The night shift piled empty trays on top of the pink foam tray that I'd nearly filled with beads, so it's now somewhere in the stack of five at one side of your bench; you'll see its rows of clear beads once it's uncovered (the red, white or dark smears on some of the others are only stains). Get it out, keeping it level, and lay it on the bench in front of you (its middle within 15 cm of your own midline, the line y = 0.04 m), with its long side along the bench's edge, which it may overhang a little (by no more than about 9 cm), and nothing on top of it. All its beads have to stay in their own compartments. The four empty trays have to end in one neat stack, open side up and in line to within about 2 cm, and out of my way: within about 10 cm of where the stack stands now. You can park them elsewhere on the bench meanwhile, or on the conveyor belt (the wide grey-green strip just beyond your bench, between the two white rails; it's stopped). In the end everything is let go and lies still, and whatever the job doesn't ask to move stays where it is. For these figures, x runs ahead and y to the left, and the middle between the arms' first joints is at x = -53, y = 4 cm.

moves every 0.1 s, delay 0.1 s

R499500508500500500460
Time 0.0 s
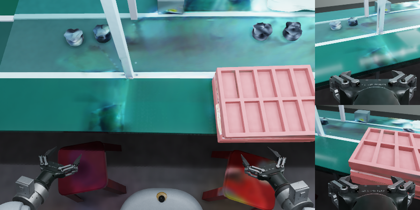C569 R583716290481558579597497525103e573676144 L408718290520560577596503473102e406665143

R498499516500501500460
R497499526499504500460
R497499530499506501467e520517524
R494496534500508501479e556489521
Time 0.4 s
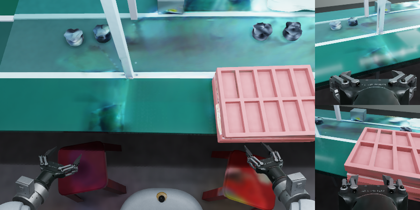C569 R583716296485559579598498520057e578680149 L408718290520560577596503473102e406665143

R494498532498509500489
R492503526496507500500
R492501522497504500500
R495500519499504500500e534492529
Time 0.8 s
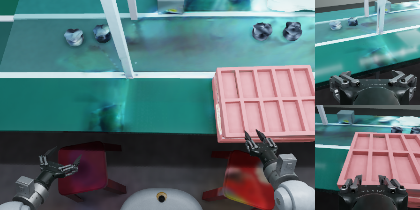C569 R582715309494560579600500507042e599675159 L408718290520560577596503473102e406665143

R497500511
R497501508
R499501509499501500500e518492516
R499500510e523488519
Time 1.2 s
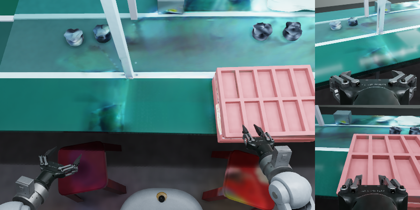C569 R582715314497561579600501504042e607673166 L408718290520560577596503473102e406665143

R498500508
R499501507
R499501506e517487514
R500501506500501500500e521481515
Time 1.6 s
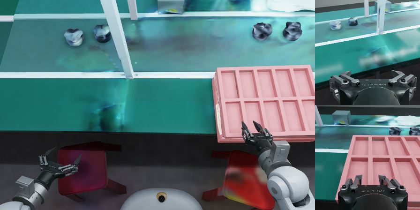C569 R581714317497561579600501503042e613671172 L408718290520560577596503473102e406665143

R500502505
R499502503
R499500502e511488509
Re510488507
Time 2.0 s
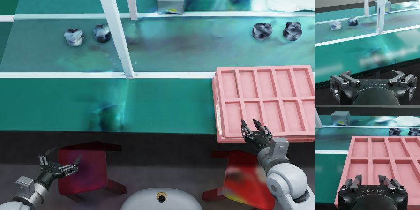C569 R581714319498561579600501502042e618666176 L408718290520560577596503473102e406665143

R500502499
R500502499
R500502499
hold
hold
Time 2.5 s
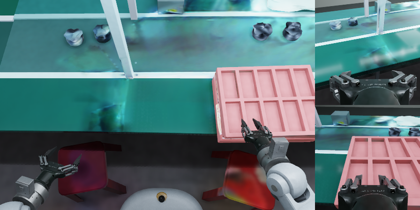C569 R581715319498561579600500502042e620664177 L408718290520560577596503473102e406665143

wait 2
R500508501
R500517502
R501521502e512487513
R501519502e515484516
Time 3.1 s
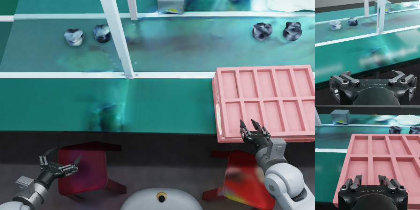C569 R581719320498561579600501502042e621664178 L408718290520560577596503473102e406665143

R502516500499501499500
R501510500499501499460
R501502501500500500460e503497504
R501499501500500500471e503496502
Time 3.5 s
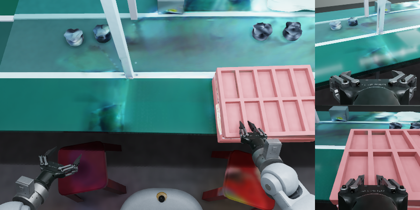C569 R581724320498562579600500502023e624660181 L408718290520560577596503473102e406665143

R501499500500500500486
R501499501500500500486
R501499500500500500486
R501495500
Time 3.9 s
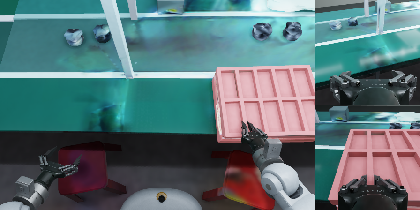C569 R581724320498562579600500502016e625659182 L408718290520560577596503473102e406665143

R500491500
R500486501
R500482502e509484506
R500486502e509485507
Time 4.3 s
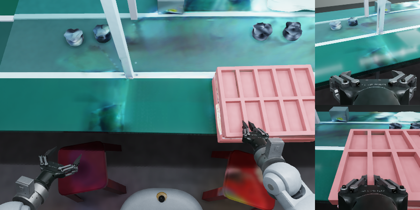C569 R581721319498562578600501502016e625658181 L408718290520560577596503473102e406665143

R499493501
hold
R500498501
R500498501
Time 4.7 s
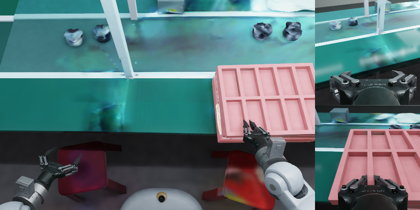C569 R581719320498562578600501502016e627655183 L408718290520560577596503473102e406665143

R500498501
R500498501
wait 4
R499494503
R497487506
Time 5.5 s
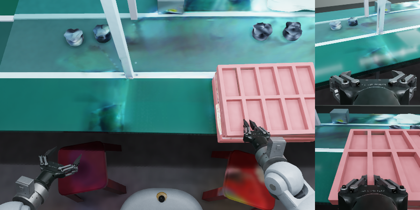C569 R581718320498562579600500502016e627655184 L408718290520560577596503473102e406665143

R491487518
R486491528e514493546
R483496532e510503549
R484497532
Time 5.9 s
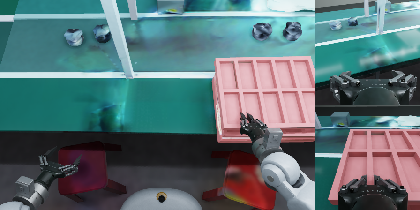C569 R577714327498562579600501501016e630656194 L408718290520560577596503473102e406665143

R482498533
R482498534
R482499534e488527538
R482500534e489519540
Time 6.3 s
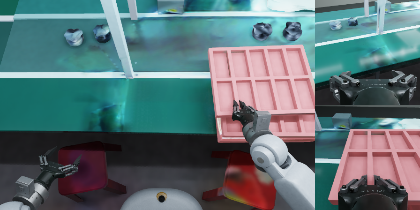C569 R571713340498562579600500502016e626668207 L408718290520560577596503473102e406665143

R482500534500501500490
R481500533
R480501533e486512538
R482501533e490503539
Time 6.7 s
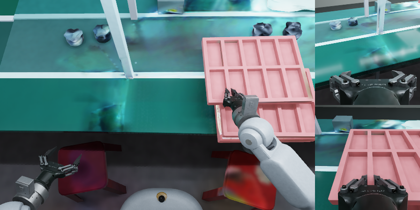C569 R564713353499562579600500501016e620677222 L408718290520560577596503473102e406665143

R484501533
R482501532
R482502532
R482501533e486497537
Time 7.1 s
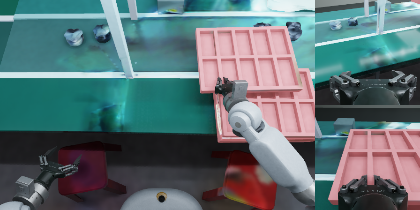C569 R558713366499561579600500501016e614680236 L408718290520560577596503473102e406665143

R482502533e488492538
R484501533500501499490
R482502533
R481503532e483492534
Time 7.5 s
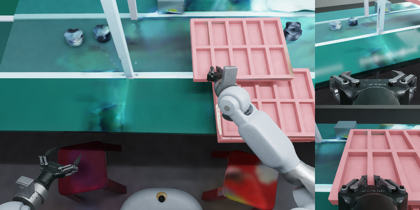C569 R552713379500561579600500500016e608679249 L408718290520560577596503473102e406665143

R482504532e486486534
R484505533
R482509532
R483512531
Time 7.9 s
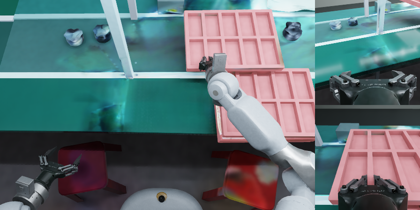C569 R545714392500561579600500500016e601676261 L408718290520560577596503473102e406665143

R484517529e481488527
R485521527500501500490e482486526
R488525525
R488528522
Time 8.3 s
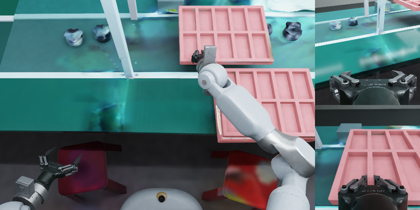C569 R539720404500561579600501499016e593674271 L408718290520560577596503473102e406665143

R491532518
R493534515
R494537511
R495538509
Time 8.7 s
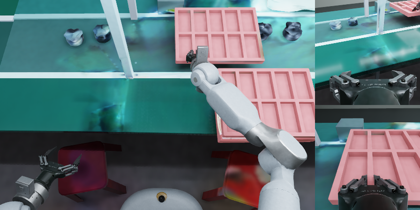C569 R536732411500561580600501499016e585675275 L408718290520560577596503473102e406665143

R497538505
R499538502
R499531500
R499524500
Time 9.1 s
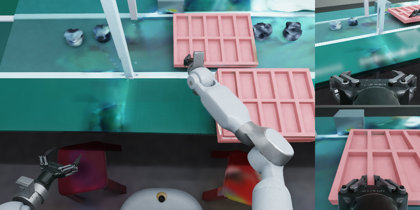C569 R535745414500561579600501499016e578677277 L408718290520560577596503473102e406665143

R499516500
R499513499
R499509499
R498508499
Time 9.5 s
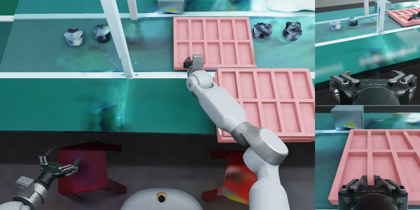C569 R535750414501561579600501498016e575678277 L408718290520560577596503473102e406665143

R498505499499500499526
R497503499499500499526
R497502499500500500522
R498501499500500500506
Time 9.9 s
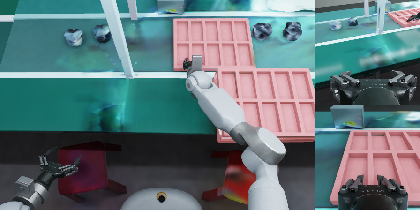C569 R535752414501561579600500498037e574678277 L408718290520560577596503473102e406665143

R499493499
R499484498
R500468498
R502459496
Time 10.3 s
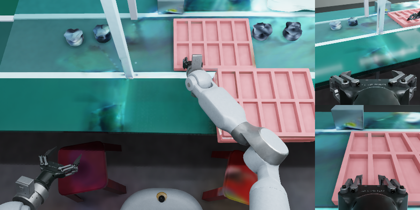C569 R535748413502562578600500498040e577678277 L408718290520560577596503473102e406665143

R503457492
R505460487
R502476491
R498491496
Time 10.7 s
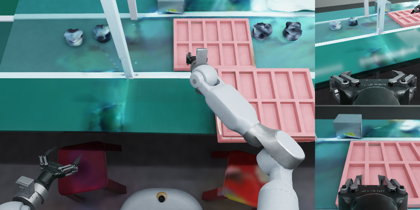C569 R537733410502561579600500498040e585675275 L408718290520560577596503473102e406665143

R497501498
R499502499
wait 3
R502494495
R505486491
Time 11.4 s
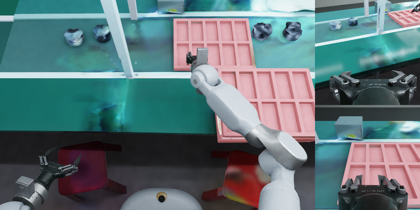C569 R537732409502561579600500498040e587675274 L408718290520560577596503473102e406665143

R510482483
R513483476
R514489471e531494482
R514490471e531492482
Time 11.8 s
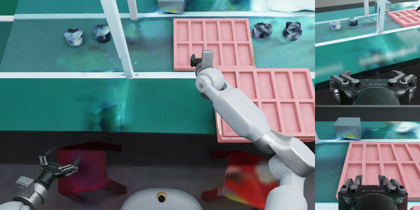C569 R541727401502562579600500498040e594675269 L408718290520560577596503473102e406665143

R515492470
R514493469
R514495469
R515494470
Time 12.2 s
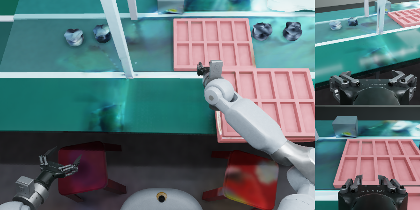C569 R547724389502562579600500498040e605672261 L408718290520560577596503473102e406665143

R516495470
R516496470e525488477
R515495470e524486477
R515497469
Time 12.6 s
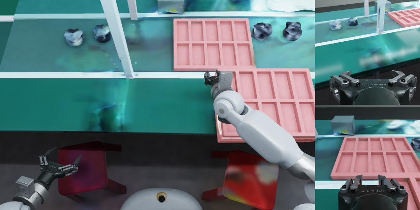C569 R554723377502561579600500498040e614669251 L408718290520560577596503473102e406665143

R514498468
R516498468
R516497469
R516496469
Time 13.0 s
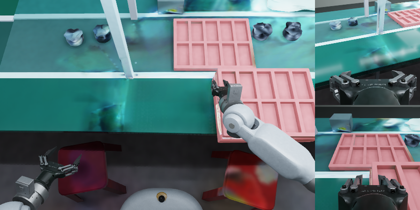C569 R560722365502562579600500498040e622664241 L408718290520560577596503473102e406665143

R514497469
R514496470
R515497469
R516497469e513481471
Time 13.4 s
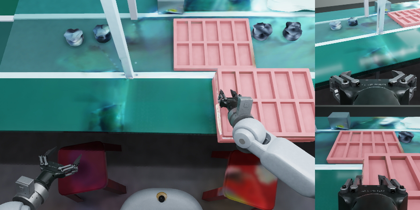C569 R566721353502561579600500498040e629657231 L408718290520560577596503473102e406665143

R516497469e512480471
R515497470
R515497469
R515498469
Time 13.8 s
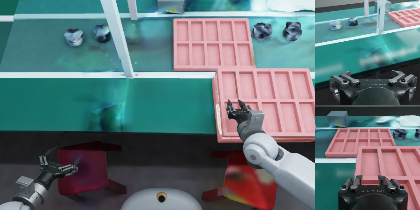C569 R573720340502561579600500498040e634648220 L408718290520560577596503473102e406665143

R509500480
R507502482
R508500482
R510501480
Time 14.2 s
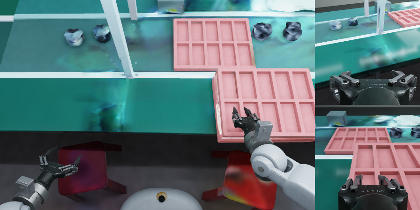C569 R577720332502561579600500498040e636639214 L408718290520560577596503473102e406665143

R505501488
R503502490
R503502490
R505503489
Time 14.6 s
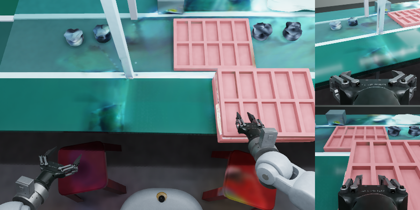C569 R580720327502561579600500498040e637633211 L408718290520560577596503473102e406665143

R503502491
R502502493
R502501494
R502502494
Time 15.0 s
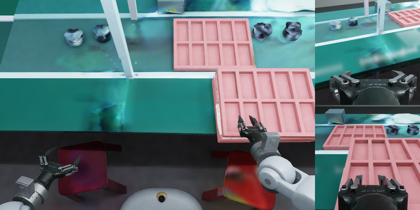C569 R581721324502561579600500498040e637630209 L408718290520560577596503473102e406665143

R502501494
R501501494
R501501497
hold
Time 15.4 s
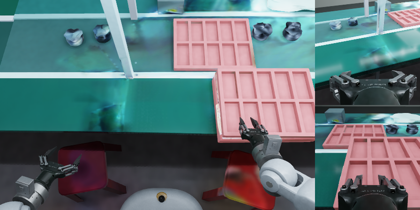C569 R582721322502561579600500498040e637628209 L408718290520560577596503473102e406665143

hold
hold
R500508499
R500517499
R499523499
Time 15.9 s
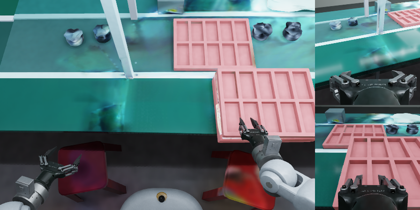C569 R582723322502561579600500498040e637629209 L408718290520560577596503473102e406665143

R500521500
R500516500
R500508499500500500461
R499503499500500500461
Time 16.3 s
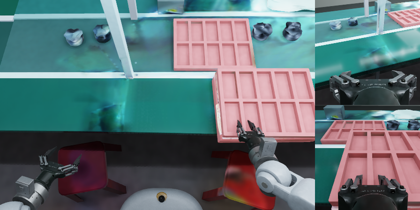C569 R582730322502561579600500498035e637633210 L408718290520560577596503473102e406665143

R500501500500500500472
R500500500500500500486
R500500500500500500486
R500500500500500500486
R500496500
R500492500
R500486501
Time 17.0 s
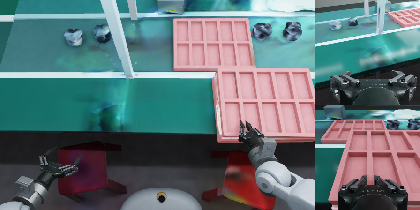C569 R582730322501562579600500498016e637633210 L408718290520560577596503473102e406665143

R499481502
R499485503
R500492503
R501496502
